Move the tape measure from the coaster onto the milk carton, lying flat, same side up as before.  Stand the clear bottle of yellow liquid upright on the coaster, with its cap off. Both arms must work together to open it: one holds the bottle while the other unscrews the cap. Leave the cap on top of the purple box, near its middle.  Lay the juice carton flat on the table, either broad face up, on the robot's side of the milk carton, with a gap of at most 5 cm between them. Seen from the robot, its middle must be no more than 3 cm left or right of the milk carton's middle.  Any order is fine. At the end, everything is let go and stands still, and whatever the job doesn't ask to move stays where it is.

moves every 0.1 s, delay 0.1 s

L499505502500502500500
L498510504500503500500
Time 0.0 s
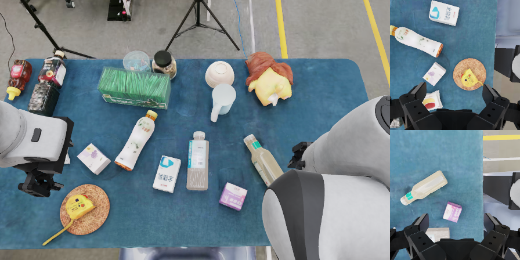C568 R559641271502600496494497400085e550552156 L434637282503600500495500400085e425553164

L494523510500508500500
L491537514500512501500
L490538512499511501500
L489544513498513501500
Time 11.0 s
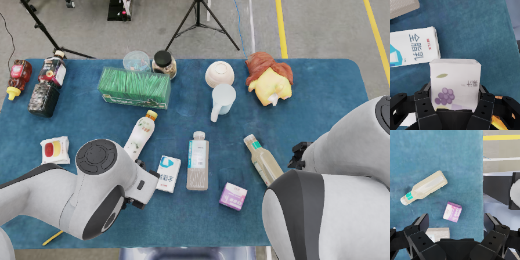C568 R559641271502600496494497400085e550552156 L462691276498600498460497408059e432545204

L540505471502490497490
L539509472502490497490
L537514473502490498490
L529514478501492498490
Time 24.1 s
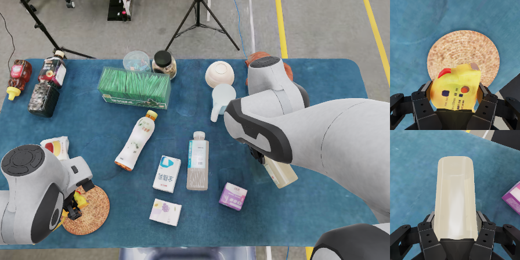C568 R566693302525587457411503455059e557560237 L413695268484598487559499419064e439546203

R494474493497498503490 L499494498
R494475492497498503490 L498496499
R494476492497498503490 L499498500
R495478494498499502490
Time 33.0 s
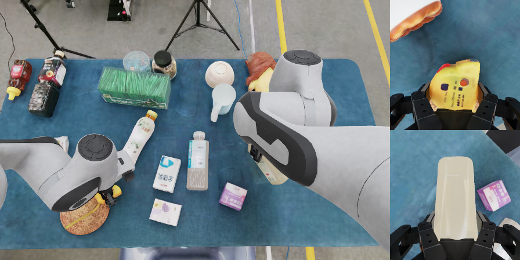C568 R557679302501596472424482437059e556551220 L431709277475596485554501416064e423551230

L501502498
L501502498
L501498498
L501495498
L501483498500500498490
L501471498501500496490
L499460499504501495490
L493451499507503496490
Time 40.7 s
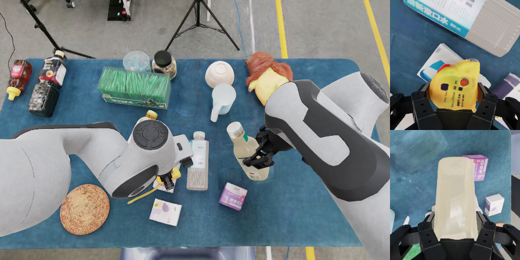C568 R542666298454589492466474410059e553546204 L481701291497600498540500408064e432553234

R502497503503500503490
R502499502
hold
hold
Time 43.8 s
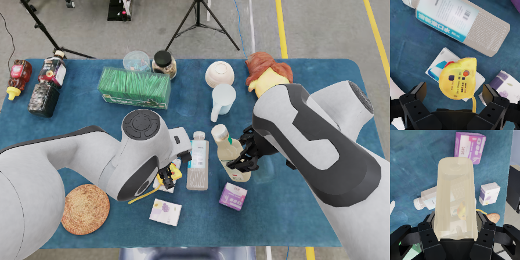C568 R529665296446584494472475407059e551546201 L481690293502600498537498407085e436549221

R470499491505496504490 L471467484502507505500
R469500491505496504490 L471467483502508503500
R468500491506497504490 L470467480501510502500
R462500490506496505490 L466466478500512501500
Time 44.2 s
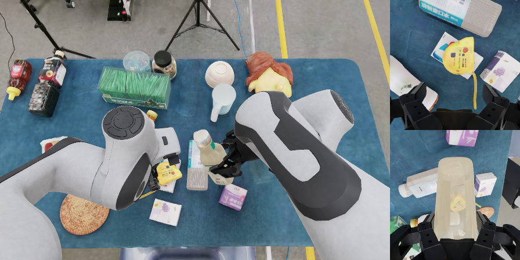C568 R517665293441580494477476406059e549545199 L473681290498600499529500404085e443547203

R470500491505497503490 L473471481500510500500
R468500490505496503490 L473470480501510500500
R466499491506496504490 L474469478500511499500
R461499490506496505490 L471466476500512498500
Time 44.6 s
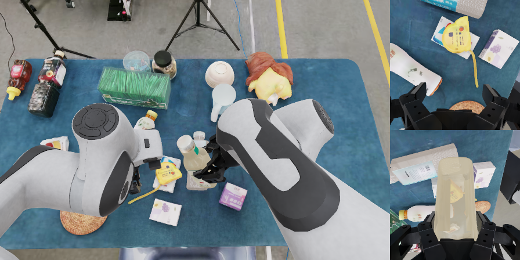C568 R506664290437577495482478404059e548545197 L463673288497600499519500402085e445547190

R469500492505497504490 L478472478500509498500
R468500491505497504490 L478471478501510498500
R466499491505496504490 L478470477500511498500
R462499490506496505490 L475467475500513497500
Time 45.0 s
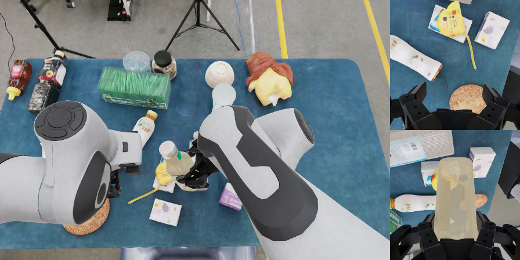C568 R495664287432574495486481403059e547545196 L454665285496600500509500400085e445550178

R469500492505497504490 L480473479500510497500
R467500492505497504490 L478472478501511498500
R466501492505496504490 L476472477500512499500
R461501492505496505490 L472469476500514500500
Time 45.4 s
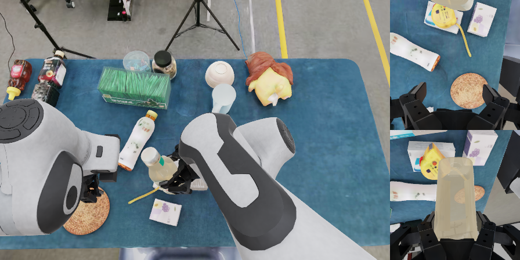C568 R484663284428570495491484402059e545545196 L446657281498600500500500400085e444553168

R468502494504496504490 L478474479500511499500
R465504494504496504490 L478475480500511499500
R462505495504496505490 L478475479500512499500
R456506495505496506490 L474473478500513499500
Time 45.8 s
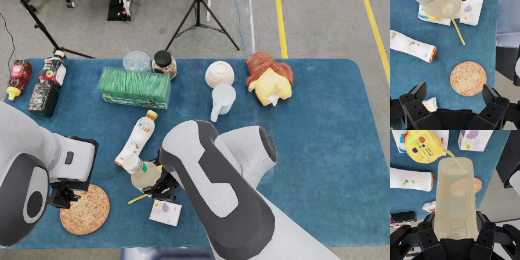C568 R474662280426567495495487401059e544545195 L438650278499600500491500400085e444556161

R465506498504497504490 L482478482500511499500
R463507499503497504490 L485481484500510499500
R460508500503497504490 L487483485499510499500
R453509500504497505490 L485483485499510499500
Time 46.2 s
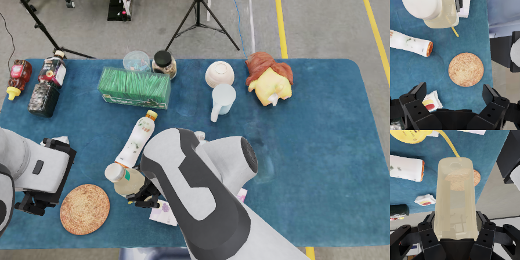C568 R463663276422562495499490400059e543546197 L430643274499600501480501402085e443560155

R462509501503497504490 L489486488499508499500
R460511500503497503490 L491488489499507499500
R458513501503497504490 L493489490499507499500
R453514500503497504490 L492490489499507499500
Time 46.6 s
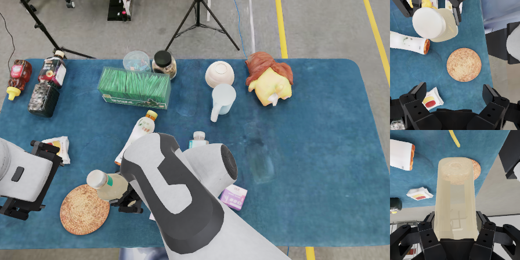C568 R452664273420559494502493400059e541547202 L426640272499600501474501403085e442561153

R461513501502498503490 L495491491499506499500
R459514500502498503490 L494491490499506499500
R457515500502498504490 L494491490499507499500
R451515499503498504490 L492491490499507499500
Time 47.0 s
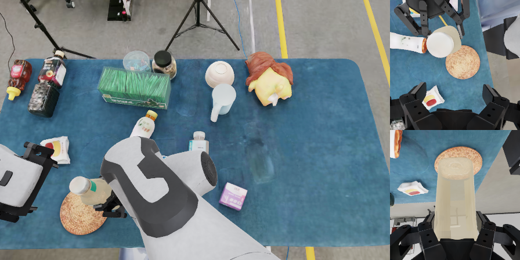C568 R441666271418557493504495400059e538548208 L423639271499600501470501405085e442562152

R460514501502498503490 L495491491499506499500
R458516500502498503490 L494491490499506499500
R457518500503498503490 L493490490499507499500
R456519500503498504490 L492490490499508499500
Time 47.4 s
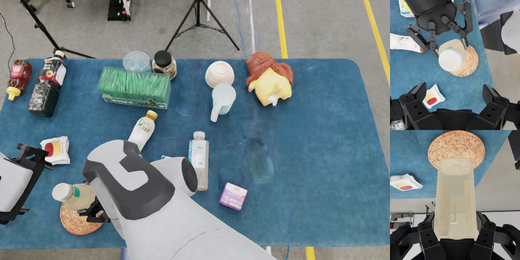C568 R432669268416554493507496400059e535551214 L421638270499600502466501406085e442562151

R458529500502498503490 L491495489499508499500
R461537501502498503490 L490500489499508499500
R472544504 L493515489498507499500
R481548506 L495529490498506499500
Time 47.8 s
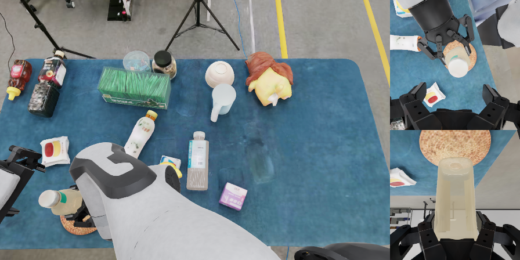C568 R421674265414551492509499400059e530556223 L417637269499600501460501408085e441563150

R488541509 L499542491499504499500
R491531510 L501547494500503499500
R492521510 L502545496
R492512508 L502532497
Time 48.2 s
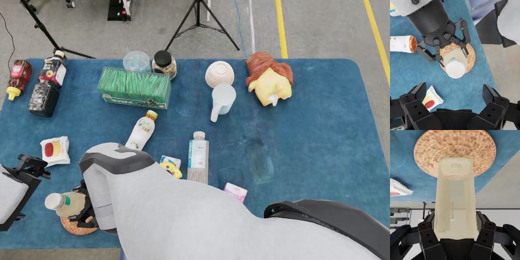C568 R419684265414550491509499400059e526561231 L416647267499600501458500409085e441562151

R492508506 L503526498
R493506504 L503522499
R494506504 L504521499
R495507504 L504519499
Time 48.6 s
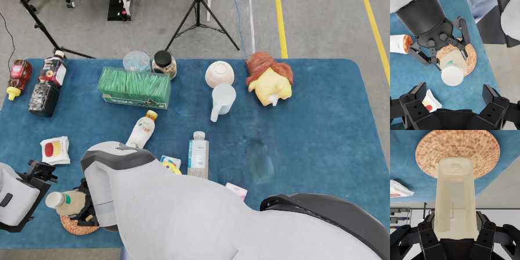C568 R418685266414550492509499400059e526563233 L415655267499600501458500409085e440561153

R495507504 L504517499
R495506504 L504515499
R496505503 L505511499
R498503502 L505510499
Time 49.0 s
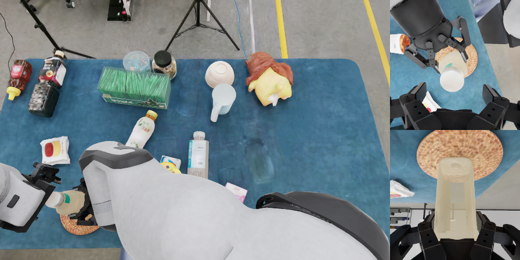C568 R417686267414551492509500400059e525563233 L415659267499600501458500409085e440559155

L505510499
L505512499
L505510499
L505508499
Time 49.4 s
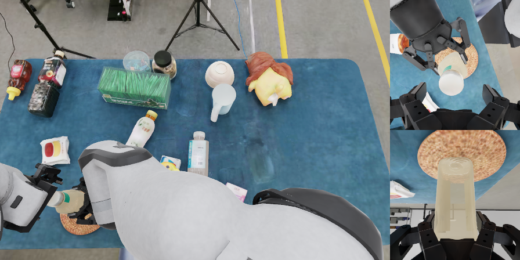C568 R417687267414551492509500400059e524564234 L415662267499600501458500409085e440559156

L505505499
L505504499
L505503499
L505503499
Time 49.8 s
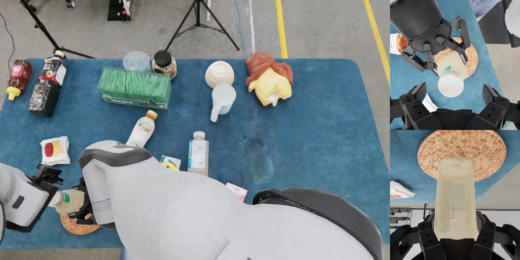C568 R417687267414551492509500400059e524564234 L415662267499600500458500409085e439558156

L505503499
L505502500
L505501500
L504500501
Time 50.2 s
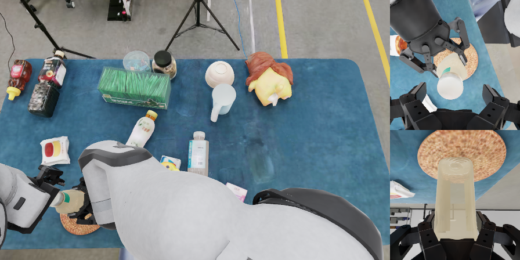C568 R417687267414551492509500400059e524564234 L415663266499600500457500410085e439558156

L503500501
hold
hold
hold
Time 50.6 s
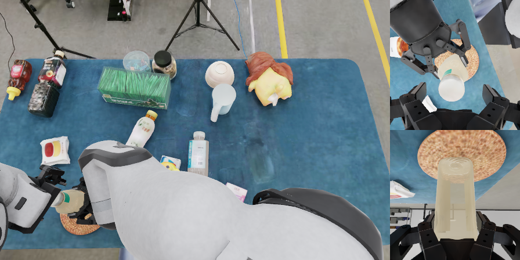C568 R417687267414551492509500400059e524564234 L416663267500600501456500410085e439558156

hold
hold
L501499500500500500470
L501499501500500500470
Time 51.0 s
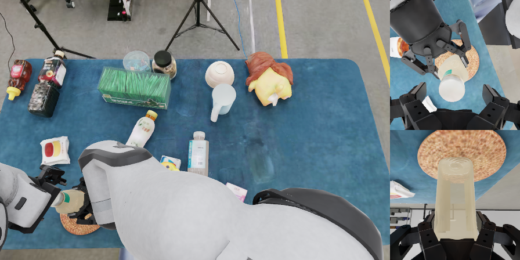C568 R417687267414551492509500400059e524564234 L416663267500600501456501410083e439558156

L502499501499500500474
L502498502499500501483
L502498502499500500460
L502498502499500500460
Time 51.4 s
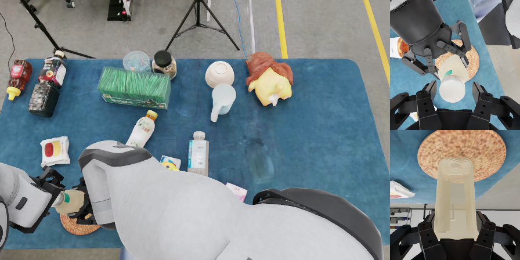C568 R417687267414551492509500400059e524564234 L417663267500600501456500410054e439558156

L501498502500500500460
L501498502500500500460
L500499500499499500464
L500499500499499500464
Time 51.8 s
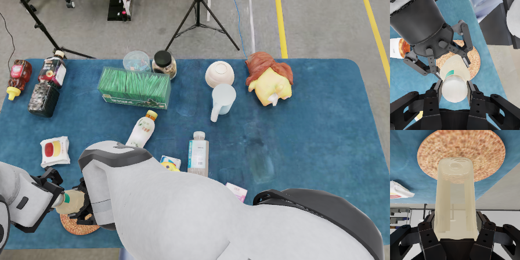C568 R417687267414551492509500400059e524564234 L417663267500600501456501410036e439558156

L500499500499499500464
hold
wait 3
L500498500499488500490
L499498499499476500490
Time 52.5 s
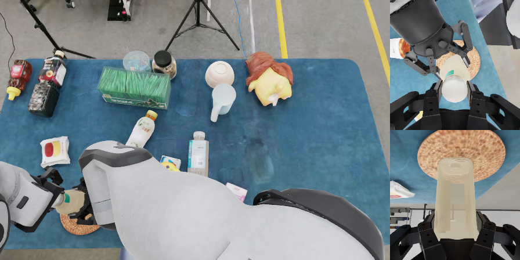C568 R417687267414551492509500400059e525564234 L417663267500600501457501410036e439558157

L499498499499456500490
L498498499499440500490
R497500499 L497498499500429501490
R497500499 L497498499500425501490
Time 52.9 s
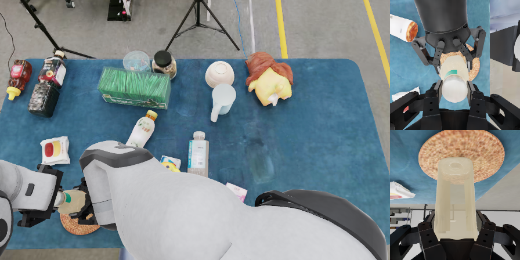C568 R418687267414551492509500400059e525564234 L418663267500600500499500400036e444558158

R497500499 L497497498500423501490
R497499499 L497497498500422501490
R497499499 L497497498500422501490
R497499499 L497497497500422501490
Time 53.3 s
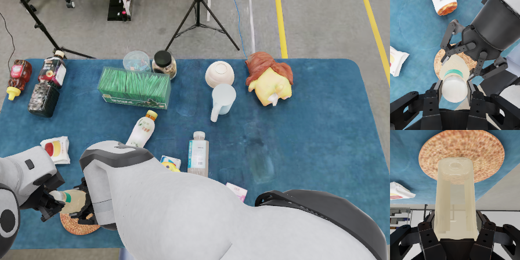C568 R418687267414551493509500400059e525564234 L418663268500600499570499429036e453559161

R497499499 L497496497501422501490
R496499499 L497498496501421501490
R496499499 L498500496501420501490
R496499499 L498502496501420501490
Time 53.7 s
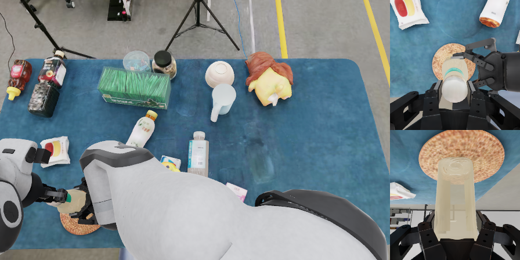C568 R418687267414551493509500400059e525564234 L417662268500600499600500500036e464562164

R496499499 L498500496500440501490
R496499499 L499499496500460501490e530520505
R496499499 L499496496501470500490e526519502
R497500499 L499493496501473500490
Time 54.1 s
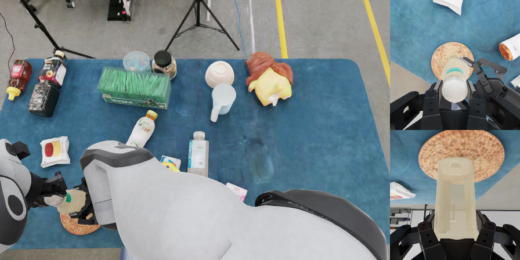C568 R418687267414551493509500400059e525564234 L417661268500600499585500553036e472566166

R497500499 L499490497501473501490
L500489498501473501490
R500502501 L501482499501474501490
R501503501 L502477499501476501490
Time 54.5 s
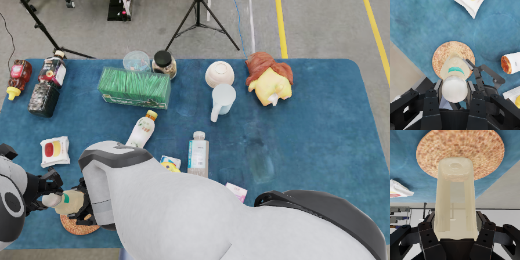C568 R417686267414550492509500400059e525564234 L417660267501600498566501575036e477569168

R502503501 L502470499501483501490
R502503502 L501465499502489501490
R502503502 L499473499502494501490e517519498
R503504502 L495481497502496502490e514515499
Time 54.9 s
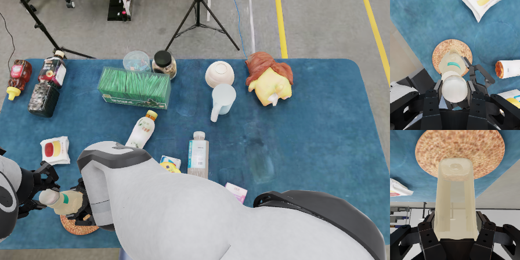C568 R416686266414550492510500400059e524564234 L419653268502600499554500584036e480572168

R504504503 L493490495501497502490
R504504503 L493495494501497502490
R504504503 L493496494
R504503503 L493496495
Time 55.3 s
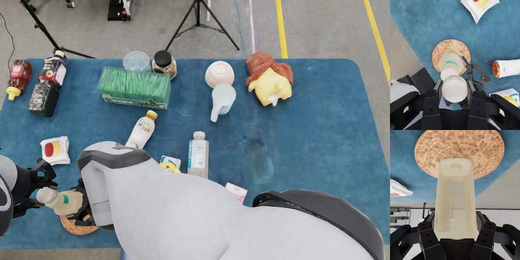C568 R416686266414550492510500400059e524564234 L419650268502600499553500585036e482574168

R503502503 L494497495
R501500502 L495498496
L497500497
L498501497
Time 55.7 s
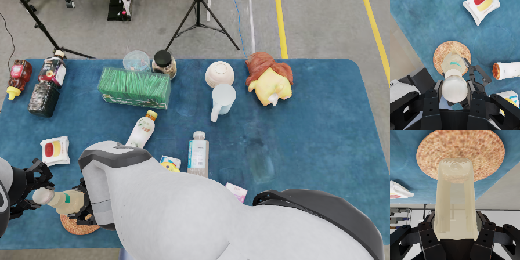C568 R417687267414551492509500400059e524564234 L418649268500600500551500586036e484576168

L499502497
L499502498
hold
hold
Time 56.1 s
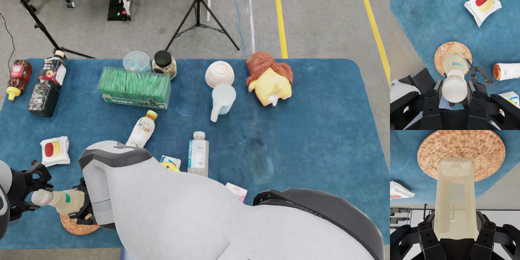C568 R417687267414551492509500400059e524564234 L417649267500600500551500586036e484577167

hold
hold
R500500499500500500527
R500500499500500500527
R500500499500500500527
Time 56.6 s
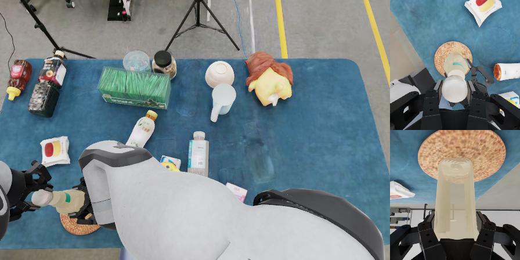C568 R417687267414551492509500400062e524564234 L417649267500600500550500586036e484577167

R501501498500500500519
R503503497499500499510
R504504497
R504504497
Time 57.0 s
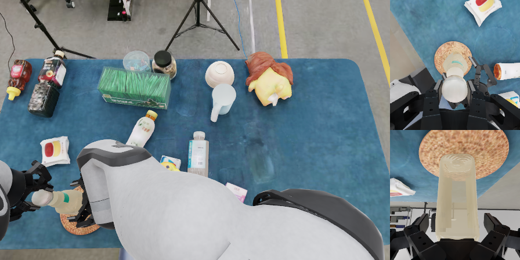C568 R416686268414550492509501400085e524564234 L417649267500600500551500586036e484577167

R504504497
R504504497
R503502498
hold
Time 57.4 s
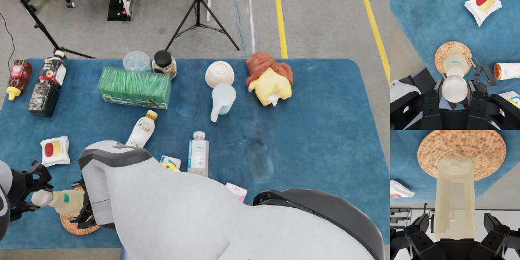C568 R416687267414550492509500400085e524564234 L417649267500600500551500586036e484577167

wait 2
R504497501
R508495501
R520487502
R531480502
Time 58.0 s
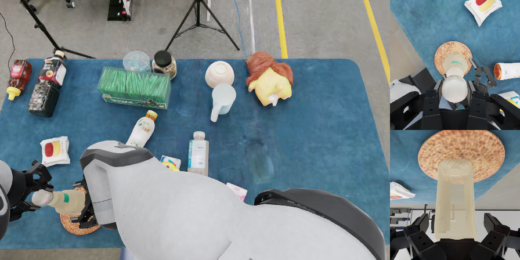C568 R417687267414551492509500400085e525564234 L417649267500600500551500586036e484576167

R541474503
R546471503500499500500
R545472502
R546476503499499499500 L504500501500502500490e504503502
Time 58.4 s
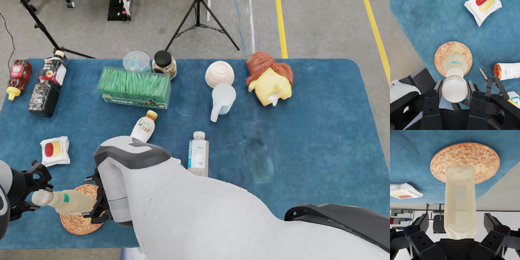C568 R428683271415552494507501400085e530559229 L417649267500600500551500586036e484576167

R546479504499499498500 L508500501500503500490e504505500
R547482507499499497500 L511500502500504500490
R548484509499500497500 L522500503500506500490
R548484510498500497500 L531501504500509500490
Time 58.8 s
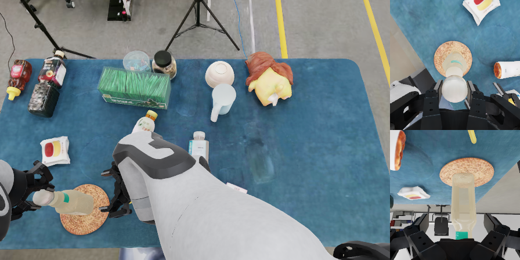C568 R441679275416554495507501400085e536553222 L418649267500600500554500584036e483576166

R548485510498500497500 L539501505500511500490
R535487505 L533501504500508499490
R534487505498500498500 L538501503500509499490
R535487506498500497500 L542501504500511499490
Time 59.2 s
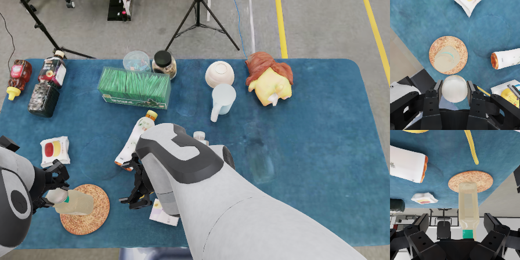C568 R455676280418557497505501400085e540551217 L426650268499600499562501578036e481577162

R540487508498500497500 L549501504500513499490
R532488506 L541501503501510499490e505516487
R534488507499500498500 L542501503501511498490e504515488
R536488507498500497500 L543501503501512498490
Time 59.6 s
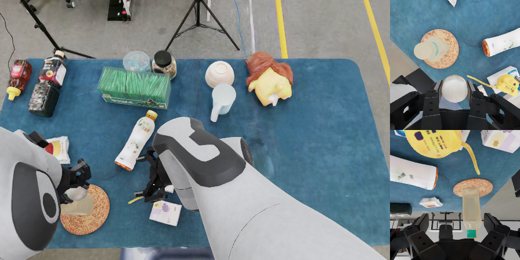C568 R465674284420560498503501400085e542549213 L437650270499600499572501570036e478578158

R541487509498500497500 L548502504500514499490
R532488506 L539501502500511499490
R533488507498500498500 L541502502500511499490
R535488507498500497500 L544503503500512498490
